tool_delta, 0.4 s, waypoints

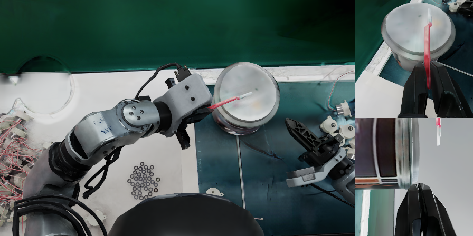R 220 597 162, -69 -3 72, 3 -100 -1, 0. L 55 553 176, 75 59 31, 40 -3 -92, 6. Camera 706, 0 96 28, 100 0 0

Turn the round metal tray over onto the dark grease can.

R499496492504499500500 L515496525501502500494
